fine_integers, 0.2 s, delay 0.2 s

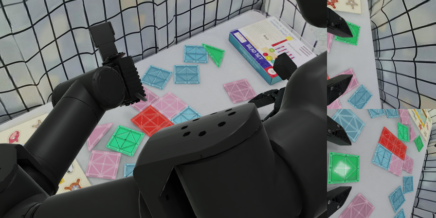R 320 -164 45, 57 43 -70, 56 -83 -6, 87. L 547 107 122, 66 -13 -74, -17 -99 2, 81. Camera -108 381 872, 53 -36 -77, -56 -83 0
31969,-16395,4462,-25578,-7466,-10454,8735,54713,10744,12244,28453,-2231,11016,8145

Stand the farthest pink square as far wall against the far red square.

37021,-16229,9238,-24725,-8420,-9471,3966,55018,6678,9900,29417,87,10124,8769
